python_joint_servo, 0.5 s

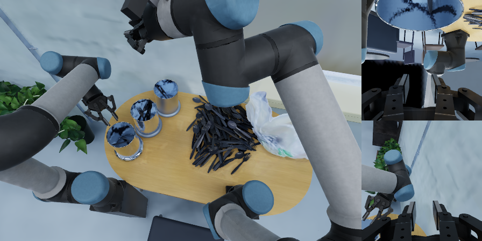R joints -152 -110 88 -121 -69 -42, 298 104 670, 49 67 -56, 87 -32 37, 24. L joints -181 -88 111 -50 -132 -19, 260 274 271, -67 -66 -34, 71 -71 0, 30. Camera -109 -30 975, 48 2 -88, 5 -100 1
right.servo_j([-2.652, -1.925, 1.528, -2.104, -1.205, -0.727])
right.gripper.move(0.024)
left.servo_j([-3.158, -1.533, 1.937, -0.876, -2.310, -0.332])
left.gripper.move(0.030)

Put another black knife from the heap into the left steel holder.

finish()
